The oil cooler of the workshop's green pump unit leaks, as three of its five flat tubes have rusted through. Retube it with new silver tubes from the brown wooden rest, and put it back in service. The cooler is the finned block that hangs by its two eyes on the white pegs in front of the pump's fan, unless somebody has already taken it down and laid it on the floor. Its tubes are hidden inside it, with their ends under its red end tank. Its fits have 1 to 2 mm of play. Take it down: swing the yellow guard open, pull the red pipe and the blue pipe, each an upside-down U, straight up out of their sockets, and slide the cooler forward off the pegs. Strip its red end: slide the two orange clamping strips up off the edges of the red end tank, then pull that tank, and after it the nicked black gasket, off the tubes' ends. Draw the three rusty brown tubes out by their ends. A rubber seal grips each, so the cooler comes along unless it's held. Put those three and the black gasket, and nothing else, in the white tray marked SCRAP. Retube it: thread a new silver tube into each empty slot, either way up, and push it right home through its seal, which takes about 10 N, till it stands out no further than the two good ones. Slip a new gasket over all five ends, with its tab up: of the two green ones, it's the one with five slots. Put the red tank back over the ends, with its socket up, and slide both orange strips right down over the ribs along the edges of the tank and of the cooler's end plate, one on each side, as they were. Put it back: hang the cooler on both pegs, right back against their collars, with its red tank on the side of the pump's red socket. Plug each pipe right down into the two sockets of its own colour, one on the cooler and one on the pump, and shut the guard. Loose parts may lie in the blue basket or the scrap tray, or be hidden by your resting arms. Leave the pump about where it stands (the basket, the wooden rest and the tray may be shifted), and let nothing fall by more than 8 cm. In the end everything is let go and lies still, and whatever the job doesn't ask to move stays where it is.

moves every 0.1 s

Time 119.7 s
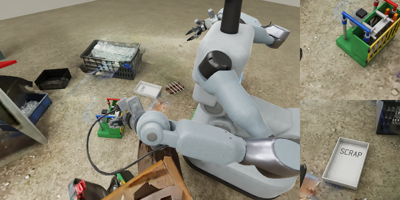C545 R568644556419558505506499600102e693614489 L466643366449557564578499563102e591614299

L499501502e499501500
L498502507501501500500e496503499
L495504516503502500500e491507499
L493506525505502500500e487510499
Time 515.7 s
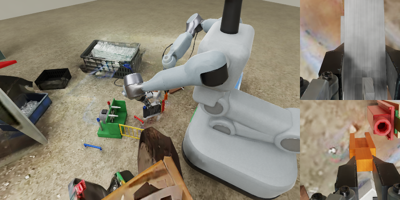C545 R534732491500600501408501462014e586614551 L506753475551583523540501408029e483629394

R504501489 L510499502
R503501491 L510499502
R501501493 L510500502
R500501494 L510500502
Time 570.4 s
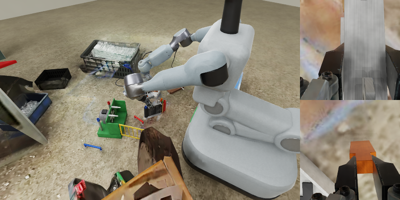C545 R495757509508599490411502454014e564633532 L509753475552582523539501408029e483629394

R498487499
R499487498
R501486497
R501484497
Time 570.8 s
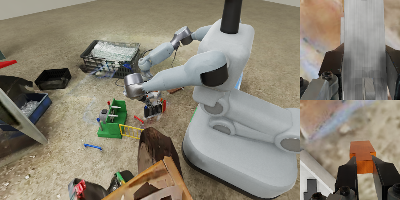C545 R496751508507599490411502454014e566630535 L509753475552582523539501408029e483629394

R501483496
R501483496500501501490
R501483496
R502483496
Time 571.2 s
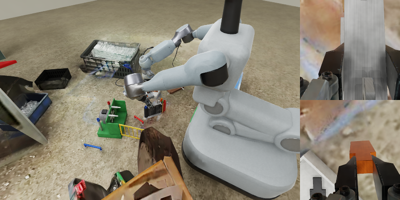C545 R497746507507599490411502454014e568627538 L509753475552582523539501408029e483629394

R501485496
R500485496
R501484497500501500490
R501483497e501487507
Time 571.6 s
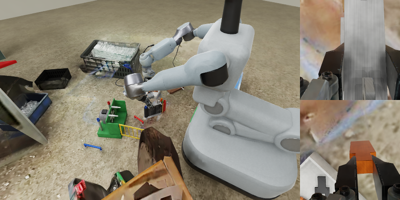C545 R498741506507599490411502455014e569625540 L509753475552582523539501408029e483629394

R501483497e501486507
R502484498
R504485497
R503485496499501500490
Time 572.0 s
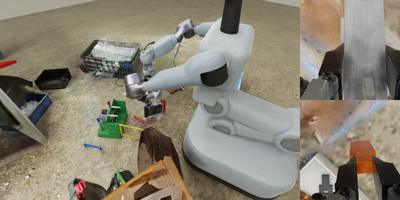C545 R500735504507599490411502455014e570621543 L509753475552582523539501408029e483629394

R502485496
R502485497
R503485496e501486505
R503484495e500484505
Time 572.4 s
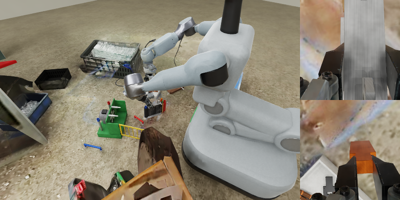C545 R501729502507599489410502456014e572617544 L509753475552582523539501408029e483629394

R503485496501501501490
R505486495
R506486495
R505485495
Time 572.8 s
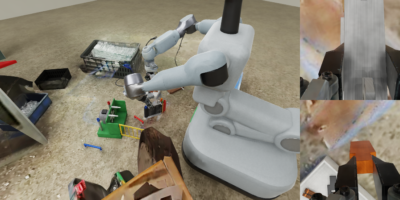C545 R504724501507599490410502457014e573614546 L509753475552582523539501408029e483629394

R503486496e500486504
R505487494e499485504
R507489494
R509490492500501500490
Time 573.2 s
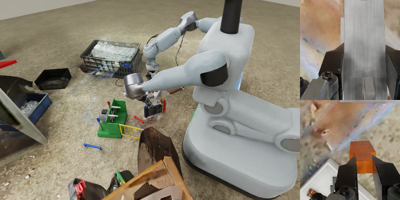C545 R505720499506599490410501457014e574610548 L509753475552582523539501408029e483629394

R509490492
R509489492
R508488491e501487503
R507488491e500486503
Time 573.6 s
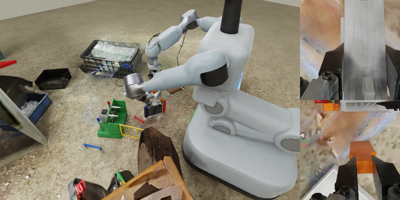C545 R510716495506599489409501458014e575607549 L509753475552582523539501408029e483629394

R506491495
R509494493500501500490
R511496491
R512497489
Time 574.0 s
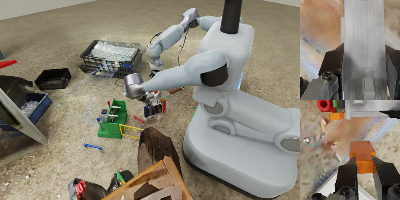C545 R512714493506599490409501459014e576605550 L509753475552582523539501408029e483629394

R511497489e500492501
R511498490e499491501
R511497491
R512497490500501500490
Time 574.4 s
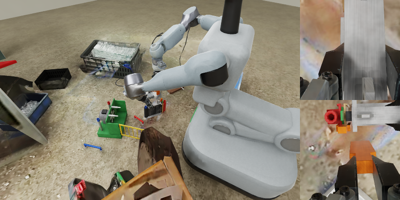C545 R518714488506599490409501459014e576603550 L509753475552582523539501408029e483629394

R510497491
R510500491
R510502490
R512504490
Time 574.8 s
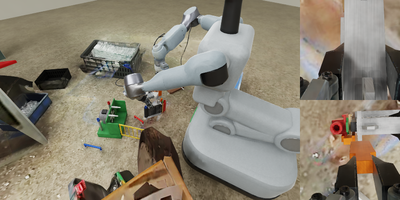C545 R521714485506599490408501460014e577604550 L509753475552582523539501408029e483629394

R512504490
R512504490500501499490
R512504490
R512504489
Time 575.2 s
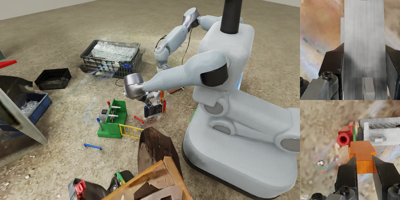C545 R526715481506599490408502461014e578605550 L509753475552582523539501408029e483629394

R510503490
R506507494
R503511496500501501490
R503513498
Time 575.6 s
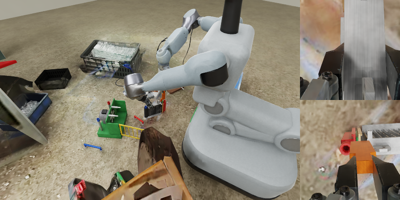C545 R528719479506599489408501462014e577607550 L509753475552582523539501408029e483629394

R503512498e495501498
R501511499e494500498
R500509500
R500507501
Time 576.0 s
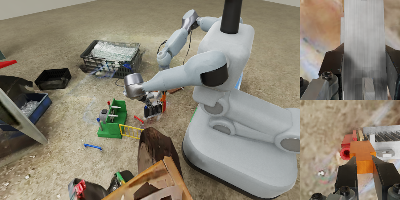C545 R528723478506599489408501462014e576608549 L509753475552582523539501408029e483629394

R501508500
R501507499
R500505499
R500504500
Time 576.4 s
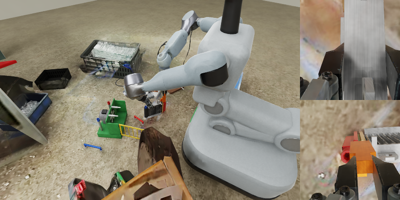C545 R529725478506599489408501462014e576609549 L509753475552582523539501408029e483629394

R499505500
R500506500
R500505500
R500505500
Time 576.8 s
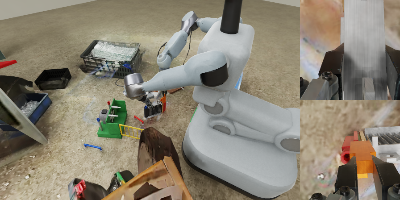C545 R529727478506599489408501462014e576610549 L509753475552582523539501408029e483629394

R500505500
R500506500
R500505500
R500505499
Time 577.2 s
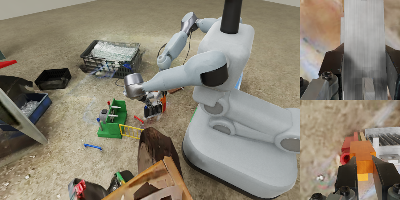C545 R529729478506599489408501462014e575611548 L509753475552582523539501408029e483629394

R499505500
R500505500
R500504500
R500502499
